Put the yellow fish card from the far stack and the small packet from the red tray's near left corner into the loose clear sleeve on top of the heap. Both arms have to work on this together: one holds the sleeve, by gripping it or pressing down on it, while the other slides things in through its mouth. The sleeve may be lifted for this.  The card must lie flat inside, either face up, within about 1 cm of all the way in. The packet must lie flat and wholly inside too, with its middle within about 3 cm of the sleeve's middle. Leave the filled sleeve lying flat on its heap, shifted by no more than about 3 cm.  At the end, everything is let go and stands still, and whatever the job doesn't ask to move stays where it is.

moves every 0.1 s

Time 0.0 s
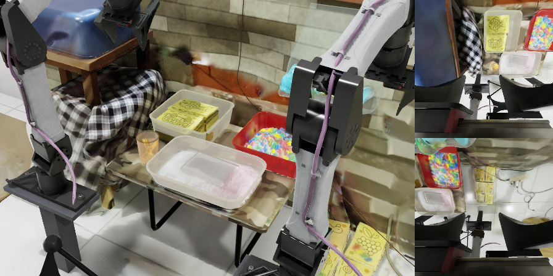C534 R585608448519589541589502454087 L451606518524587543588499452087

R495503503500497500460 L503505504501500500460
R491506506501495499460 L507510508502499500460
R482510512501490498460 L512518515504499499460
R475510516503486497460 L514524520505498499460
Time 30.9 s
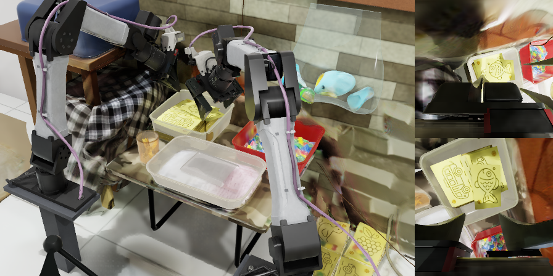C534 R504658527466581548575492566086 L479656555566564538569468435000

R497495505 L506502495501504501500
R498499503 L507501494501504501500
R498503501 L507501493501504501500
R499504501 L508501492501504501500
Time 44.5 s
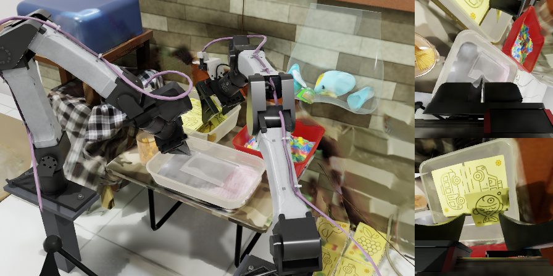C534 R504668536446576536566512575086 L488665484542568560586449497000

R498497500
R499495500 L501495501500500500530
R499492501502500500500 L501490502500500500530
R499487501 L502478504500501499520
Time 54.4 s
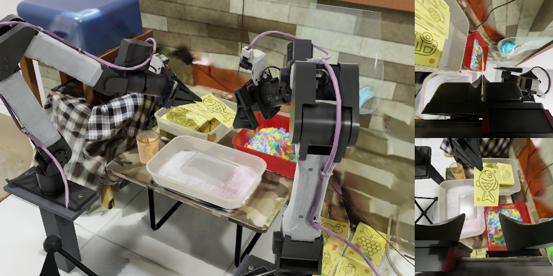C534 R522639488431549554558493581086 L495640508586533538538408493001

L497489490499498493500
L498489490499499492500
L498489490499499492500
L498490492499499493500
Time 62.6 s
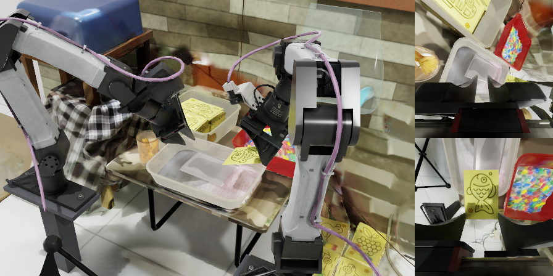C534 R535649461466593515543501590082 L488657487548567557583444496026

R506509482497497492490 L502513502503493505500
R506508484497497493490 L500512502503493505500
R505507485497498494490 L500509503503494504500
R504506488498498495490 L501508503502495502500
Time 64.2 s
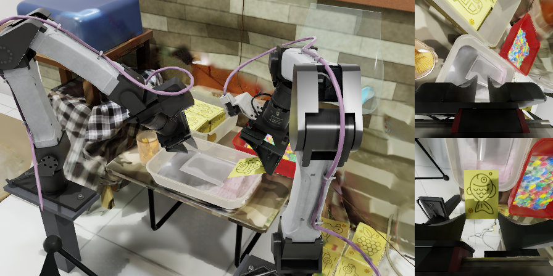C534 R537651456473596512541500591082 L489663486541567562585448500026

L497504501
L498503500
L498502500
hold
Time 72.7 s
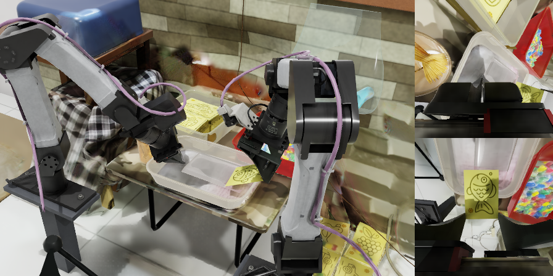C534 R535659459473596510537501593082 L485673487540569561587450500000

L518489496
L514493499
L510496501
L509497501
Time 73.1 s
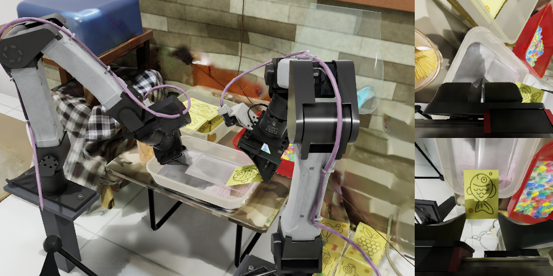C534 R535659459473596510537501593082 L487674486539569561587450500000

L509498501
L507498501
L505497501
L504496501
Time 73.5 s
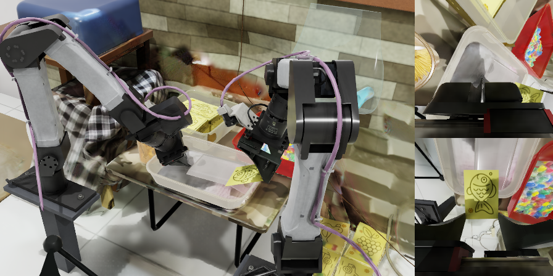C534 R535659459473596510537501593082 L488675486540568561586449500000

L503496501
L501496502
L500496503
L498496504
L496496505
L494496505
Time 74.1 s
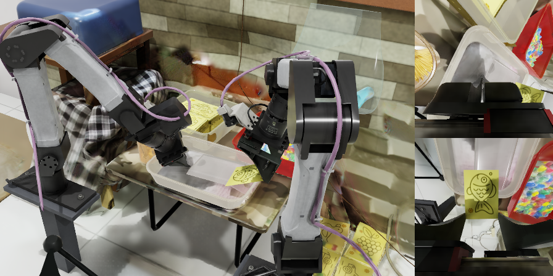C534 R535659459473596510537501593082 L487675486540568561586449500000

L494495506
L494493508
L494493508
L497493505
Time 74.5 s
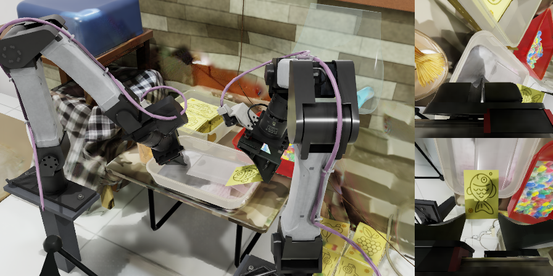C534 R535659459473596510537501593082 L485675488540568562586449501000

L500494502
L503494500
L505494498
L505494499
L505494499
L505494500
L505494500
L504494500
L505494500
L505494499
L505494499
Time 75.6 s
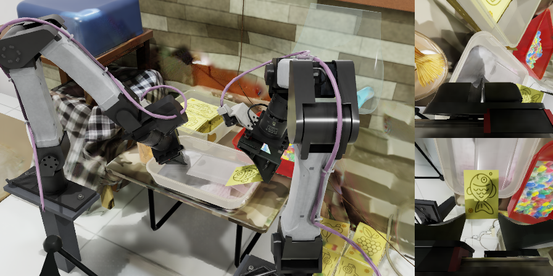C534 R535659459473596510537501593082 L486675488540568562586448501000

L504495499
L502496499
L501497500
L501497500
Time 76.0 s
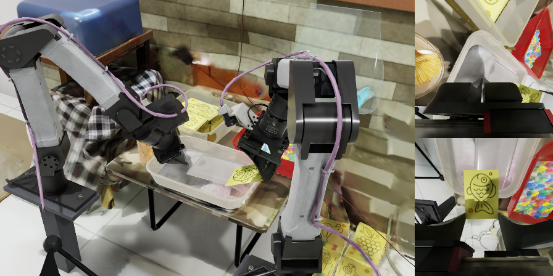C534 R535659459473596510537501593082 L486674488541568561586448500000

L501497500
L500498500
hold
hold
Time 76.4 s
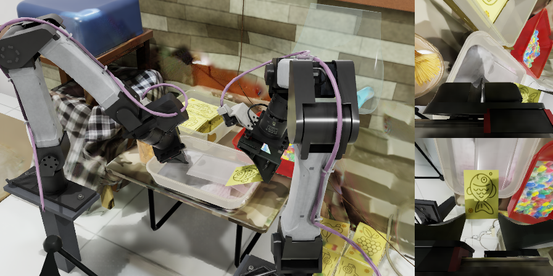C534 R535659459473596510537501593082 L486674488541567561585448500000

hold
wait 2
L501496500
L502491501500500498500
L504485501501500495500
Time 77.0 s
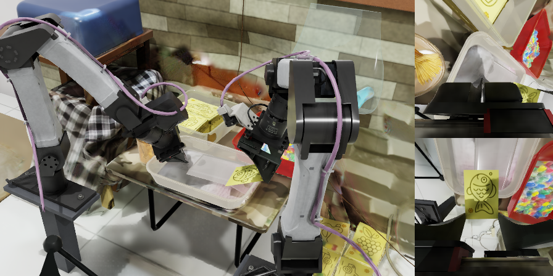C534 R535659459473596510537501593082 L486672488542567561585447500000

L505481500501500493500
L508482498500500499500
L510484495500500505500
L518490492500499504500
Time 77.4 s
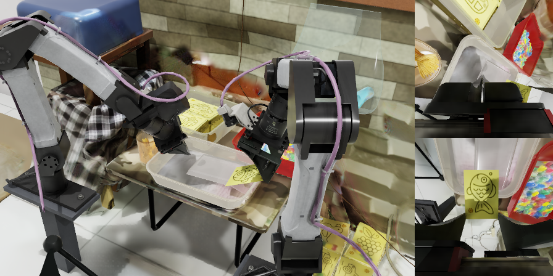C534 R535659459473596510537501593082 L489665487542567561585447499000

L523500488
L514509493500498502500
L509512496500497502500
L508512497501497501500
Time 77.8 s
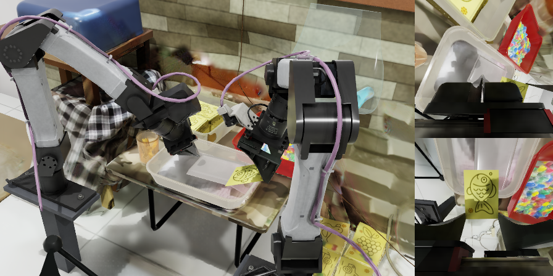C534 R535659459473596510537501593082 L494665484542568560585448499000

L506516498501497501500
L503517500501497501500
L501514502501497500500
L499515502501497501500
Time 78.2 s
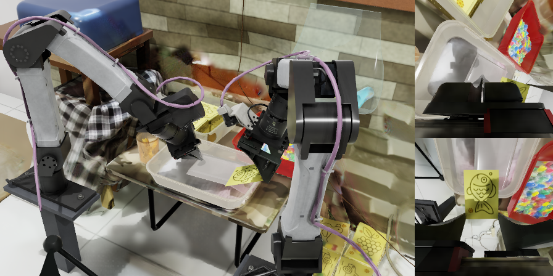C534 R535659459473596510537501593082 L496667483543567560585447499000

L497518502501498502500
L495521502501498503500
L493522502501498503500
L491524502501498504500
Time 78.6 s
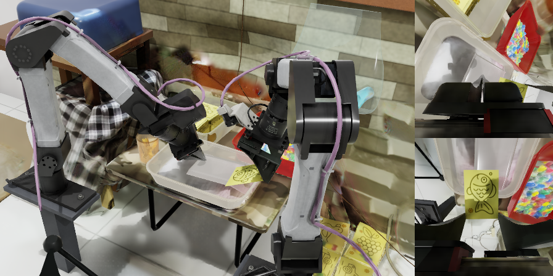C534 R535659459473596510537501593082 L498668483544566560583445499000

L490524502501498505500
L490522502501498505500
L490519502501498505500
L490518502501498504500
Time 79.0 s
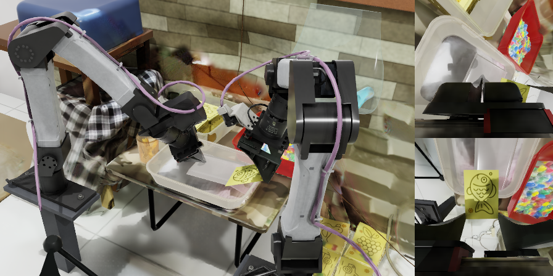C534 R535659459473596510537501593082 L498669483544566560584445499000

L490518502501498504500
L490518502501498504500
L492514501501498504500
L495508501
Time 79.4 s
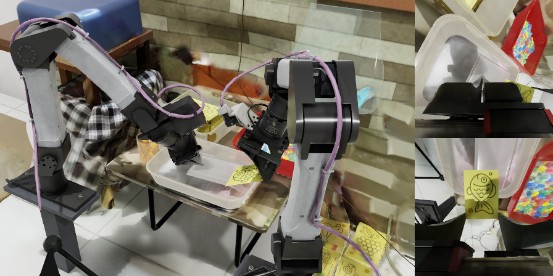C534 R535659459473596510537501593082 L496672483542567562585447500000

L495508500
L495507500
L495507500
L496507500
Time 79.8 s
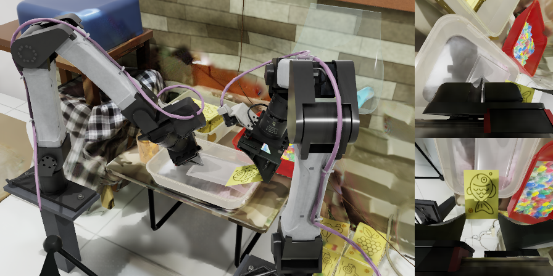C534 R535659459473596510537501593082 L496672484541566562584447501000

L496506500
L496506499
L496506499
L495506500
L493506501
L491506501
L489506501499501503500
L486506501499501503500
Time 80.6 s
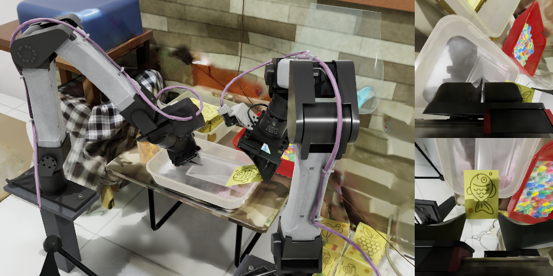C534 R535659459473596510537501593082 L496672484542565563584446501000

L486505501499502503500
L485504502499502503500
L485504503499502503500
L485504504499502504500
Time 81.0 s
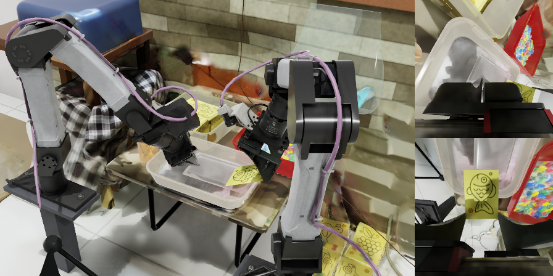C534 R535659459473596510537501593082 L493672484542565563583445501000

L485504504499502504500
L485504504499502504500
L484504504499502504500
L486504504499503504500
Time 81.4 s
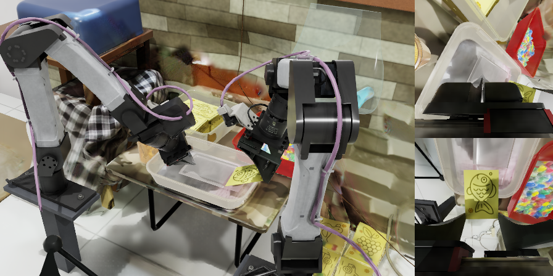C534 R535659459473596510537501593082 L491672485542565563583445502000

L487504503499503504500
L490504502499503504500
L492503502499503504500
L493503501499503504500
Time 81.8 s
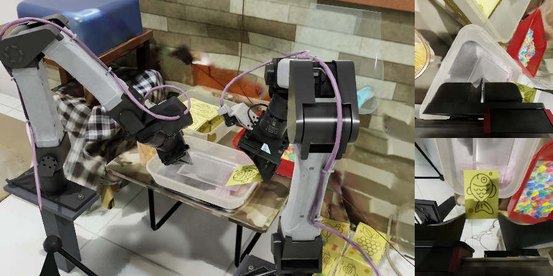C534 R535659459473596510537501593082 L489673485542565563583445501000

L493503501499503504500
L493503501499502504500
L493503501499502504500
L493503501499502503500
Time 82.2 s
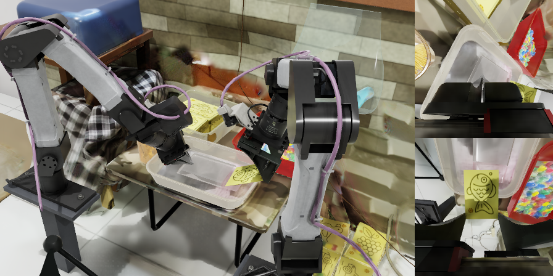C534 R535659459473596510537501593082 L489673485542566563584445501000

L494503501499502503500
L495503500500502503500
L496503500500502503500
L496503500
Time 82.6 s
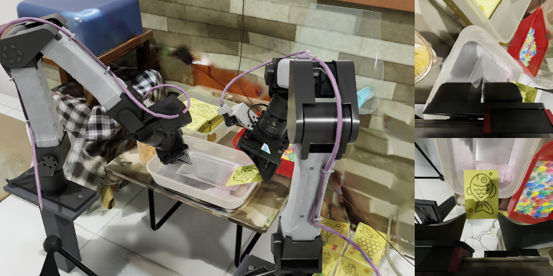C534 R535659459473596510537501593082 L489673486542566562584446500000

L497498500499501501500
L498494500499501499500
L498490500500501498500
L499486501500501496500
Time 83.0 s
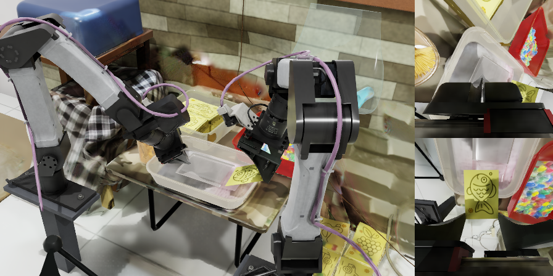C534 R535659459473596510537501593082 L487672486542567562585447500000

L497488503500500498500
L495489504500500500500
L498489504
L501492503
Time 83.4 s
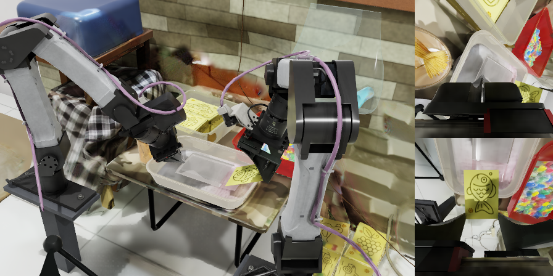C534 R535659459473596510537501593082 L484672486539568562587450500000

L503494503500500497500
L502495502
L503497502
L503500502
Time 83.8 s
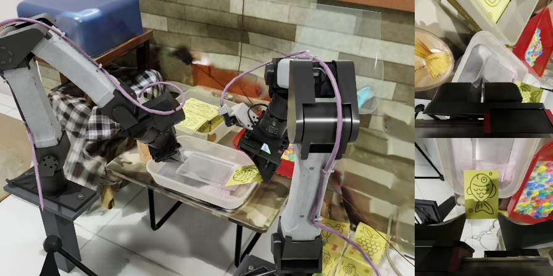C534 R535659459473596510537501593082 L484673487540568561587450499000

L504502502
L503503501
L502503501
L502503501
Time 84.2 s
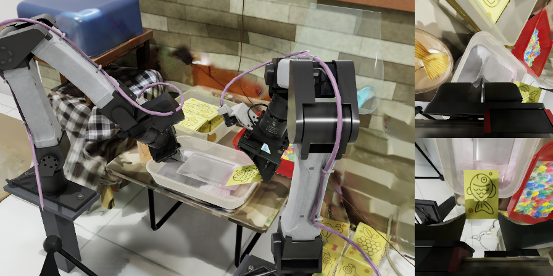C534 R535659459473596510537501593082 L484673487541567562586448499000

L502503501
L502503501
L502503501
L501503500
L501503500
L501503500
R500502501499499499490 L501503500
R500504502 L501503500
R500506504499498498490 L501503500
R501509505499497497490 L501503500
R501509505499497497490 L501503500
R501509507499497497490 L501503500
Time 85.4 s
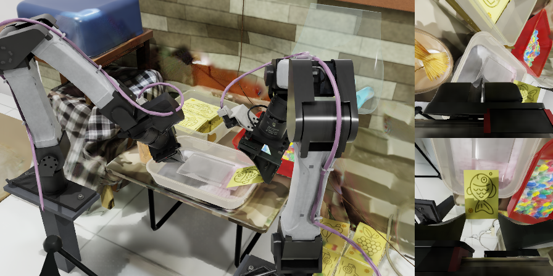C534 R536660459474596510537501593082 L484673487541567562585448499000

R500510507498496496490 L501503500
R500509507499496497490 L501503500
R498508508500496497490 L501503500
R497508509500496498490 L501503500
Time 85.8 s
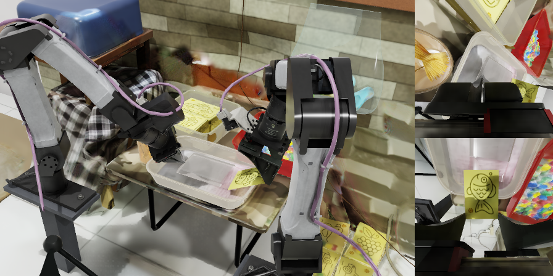C534 R537662461476597508536501593082 L484673487541567562585448499000

R497508507500497499490 L501503500
R496508507 L501503500
R494507507501497500490 L501503500
R494507506 L501503500
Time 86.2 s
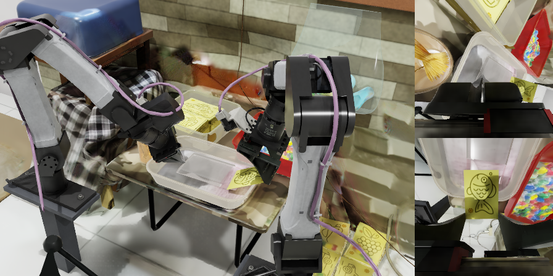C534 R536663462476597509535500594082 L484673487541567562585448499000

R493508506499498501490 L501503500
R493509507499498502490 L501503500
R493507507 L501503500
R493506508500498503490 L501503500
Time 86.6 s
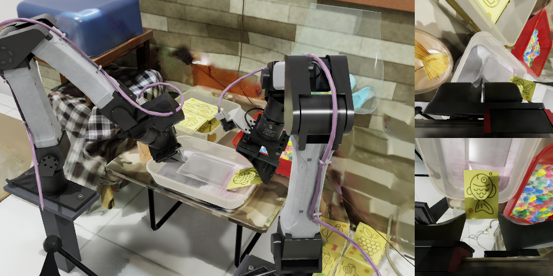C534 R536664464475596509535500594082 L484673487541567562585448499000

R494505509500498503490 L501503500
R494505508500498503490 L501503500
R494505509500498503490 L501503500
R494504511500498504490 L501503500
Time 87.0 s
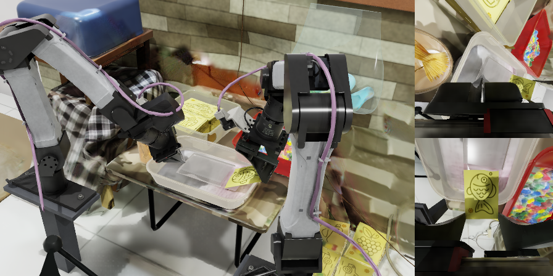C534 R535664465474596509534500594082 L484673487541567562585448499000

R494504510500498504490 L501503500
R493503510501500504490 L501503500
R493503509501501504490 L501503500
R491502508500503504490 L501503500
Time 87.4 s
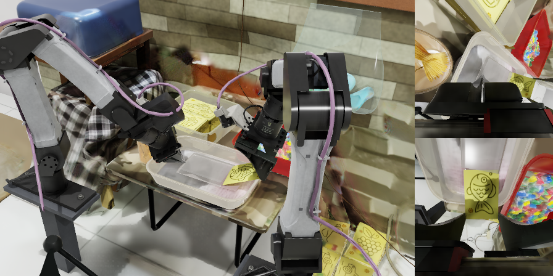C534 R534664467472596511533499594082 L484673487541567562585448499000

R489501506500504504490 L501503500
R490501505499504503490 L501503500
R490499505500505504490 L501502500
R490497504501506505490 L501502500
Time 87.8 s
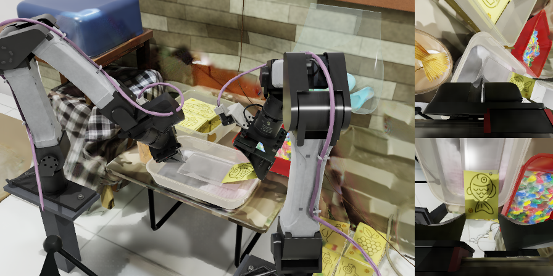C534 R533664468471595511538501593082 L484673487541567562585448499000

R490497504501505505490 L501502499
R489495503502505505490
R488493502503505506490 L501501499
R489493502503504505490
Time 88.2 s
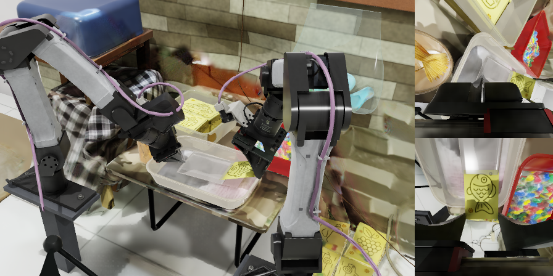C534 R533663468470594513542501591082 L484673488541566562585448499000

R487493500504504507490 L501501499
R485495498503505509490 L502501498
R485497495503505509490 L502501498
R485498494501504509490 L502501497
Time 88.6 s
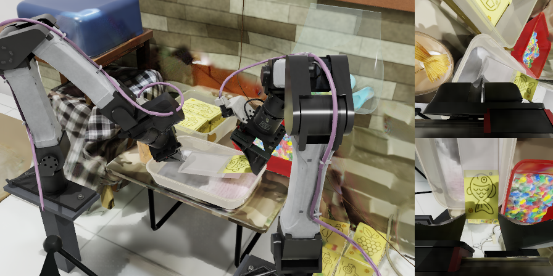C534 R531661469467592519545498589082 L484673488541566563585448500000

R487500494500503507490 L502501497
R488501494499501506490 L503500497
R489502494499501506490 L503501497
R490502495499500505490 L503500497
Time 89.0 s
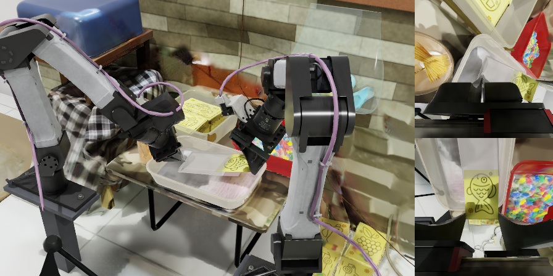C534 R531661469466592520547498588082 L484673488541566563585448500000

R490502495499500505490 L503500497
R491502495499500505490 L503500496
R493502496499500504490 L503501496
R495501497 L503500497
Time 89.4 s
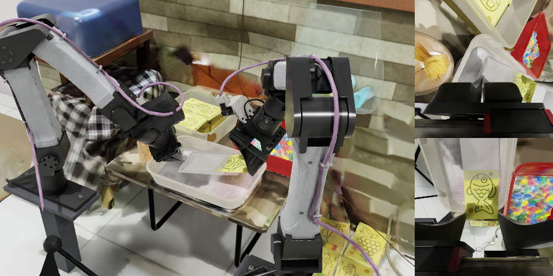C534 R529661468463591520548500588082 L484673488541566563585448500000

R496501498 L503500497
R497501498 L503500497
R498500499 L503500496
L503500496
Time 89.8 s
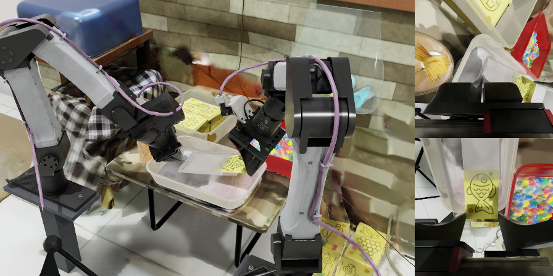C534 R528661468461590520548501588082 L484673488541566563585448500000

L503500496
L503500496
L503500497
L503500497
R498502500501500500490 L503501496
R496504501501500501490 L503500496
R493508503502501504490 L503500497
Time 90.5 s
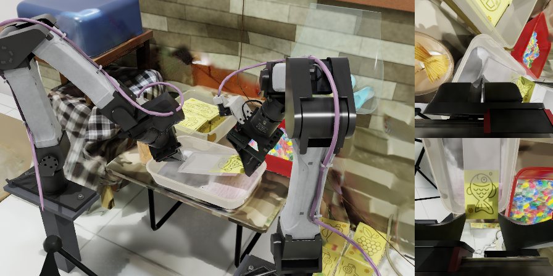C534 R527662468460589521547500588082 L484673488541566563585448500000

R490511504503502506490 L503500497
R489512504502503506490 L503500496
R488511504501502505490 L503501496
R489511505502502505490 L503501497
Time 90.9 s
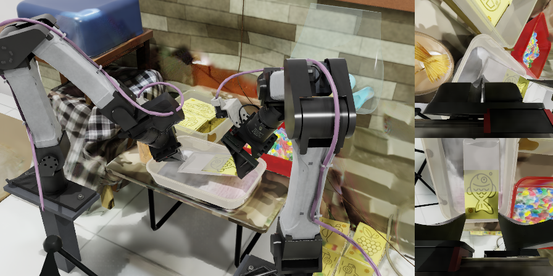C534 R523665470454585526547499588082 L484673488541566563585448500000

R490513505501502505490 L503501497
R492515503501502507490 L503501496
R495515502501502507490 L502501496
R497514499500501506490 L503501497
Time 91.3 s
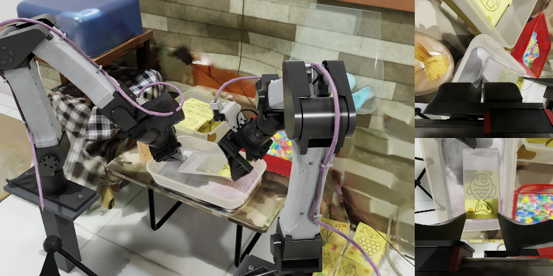C534 R519668472449581530548498588082 L484673488541566563585448500000

R498512499500501506490 L503501497
R499512499500501507490 L502501497
R501512499500501508490 L502501497
R502510499499501506490 L502501497
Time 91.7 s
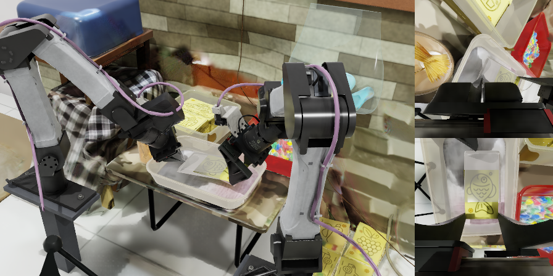C534 R519670472445577532548498588082 L484673488541566563585448500000

R501509499500501505490 L502501497
R501509500500501506490 L502501498
R502508499499501505490 L502501498
R502506499498501503490 L502501497
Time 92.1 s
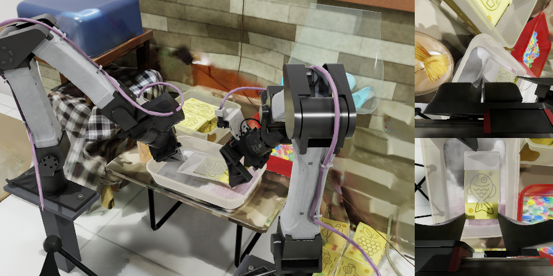C534 R518672472442574533548498588082 L484673488541566563585448500000

R502505500498501503490 L501501498
R502505500498501503490 L502501498
R502505500498501502490 L502501498
R502505500498501502490 L502501498
R502504500 L502501498
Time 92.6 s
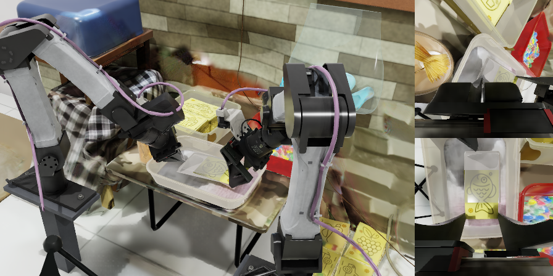C534 R518672472441574533548500588082 L484673488541566563585448500000

R502503500 L502501498
R502502500 L502501498
R501501501 L502501498
R501501500 L502501498
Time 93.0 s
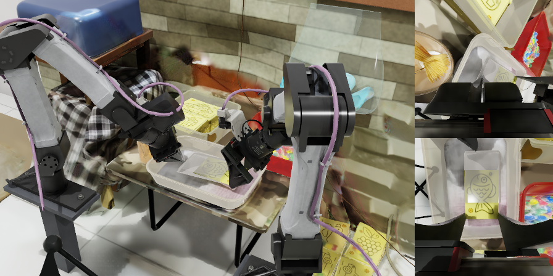C534 R519673472440573532548501588082 L484673488541566563585448500000

L502501498
L502501498
L502501498
L501501498
L502501498
L502501498
L502501498
L502501498
L502501498
L501501498
L502501498
L502501498
L502501498
R501500501500500499514 L502501498
R501500501500500499506 L501501498
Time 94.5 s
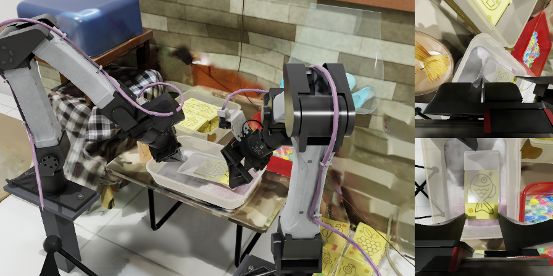C534 R519673472440573532549501587084 L484673488541566563585448500000

R501500501500500499505 L502501498
L502501498
L502501498
L502501498
